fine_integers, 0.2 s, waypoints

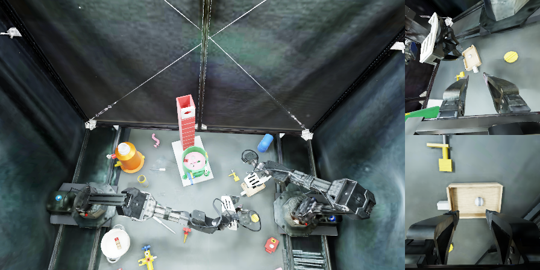R 127 -277 72, 2 3 -100, 50 -86 -1, 37. L 31 -199 90, 56 -62 -54, -81 -26 -53, 34. Camera -207 7 1226, 44 -2 -90, 4 -100 4
12678,-27665,7203,-30133,-8123,-379,3749,3113,-19852,9008,19547,-18580,14593,3395

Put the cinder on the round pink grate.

12814,-28750,4345,-30220,-8273,-88,3846,3273,-20018,10379,19502,-18380,14853,3332
